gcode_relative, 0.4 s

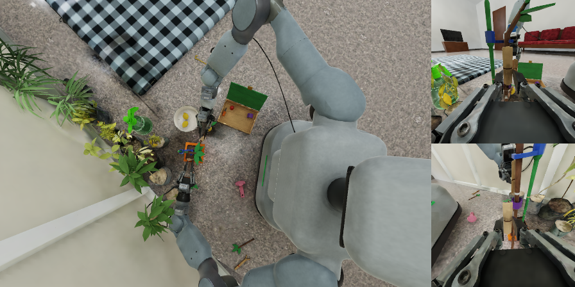R 374 -123 254, 4 89 -46, 100 -7 -5, 19. L 413 4 281, -3 -100 1, -100 3 0, 19. Camera 286 -44 1251, 2 -6 -100, -99 -15 -1

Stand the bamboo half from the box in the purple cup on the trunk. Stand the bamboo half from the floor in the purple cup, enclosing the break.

T1 G91 G1 X19.5 Y21.4 Z22.2 A8.3 B-1.7 C1.1 S12.4
T2 G91 G1 X0.5 Y-0.1 Z0.0 A0.0 B0.0 C0.0 S12.3
